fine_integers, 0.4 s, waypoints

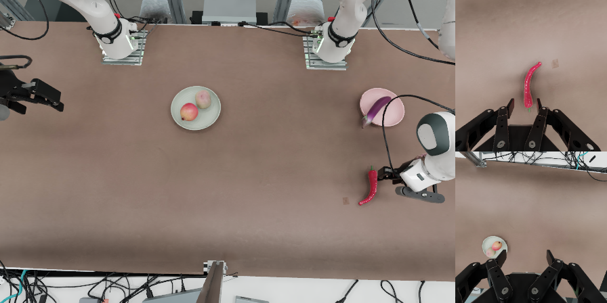R 571 -427 442, -5 2 -100, 7 -100 -2, 89. L 659 620 102, 0 0 -100, -22 -97 1, 53. Camera 838 25 932, -32 0 -95, -2 100 0
57109,-42704,44242,-31175,-1172,760,8900,65878,62032,10168,31168,-3532,-44,5347

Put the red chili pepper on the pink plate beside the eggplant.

57108,-42709,44248,-31175,-1170,760,8900,66132,61935,1812,31220,-3194,-33,5373
